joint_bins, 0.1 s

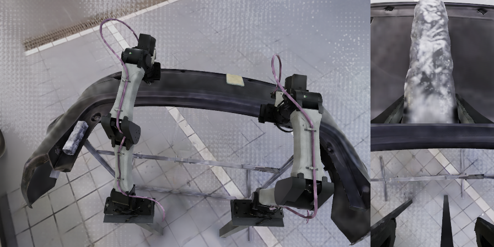R joints -8 79 90 -81 -6 2, 281 -292 1390, 35 6 -93, -14 -98 -12, 72. L joints -11 128 148 -80 -7 -10, 504 190 1396, 51 2 -86, 2 -100 -1, 40. Camera -168 11 2097, 52 3 -85, 2 -100 -2

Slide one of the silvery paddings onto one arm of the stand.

131 131 128 126 125 139 204 128 120 118 134 134 136 0
